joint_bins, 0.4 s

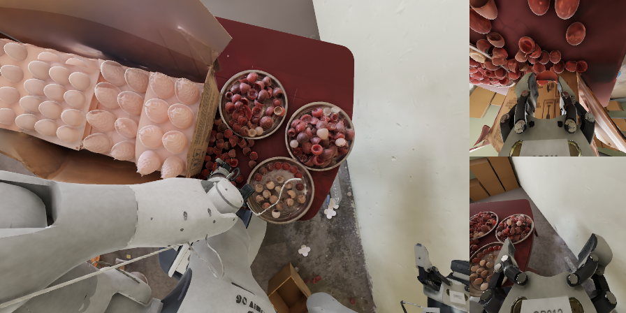R joints -80 -58 121 -130 -35 -8 79, 456 -350 297, 92 25 -29, 25 -97 -2, 126. L joints 137 64 -121 -131 8 -10 -48, 301 214 83, 15 20 -97, -98 16 -12, 40. Camera 389 200 704, -3 -2 -100, 53 -85 0

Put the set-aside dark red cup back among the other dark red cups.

128 128 128 128 128 128 128 255 123 108 141 130 120 133 131 76
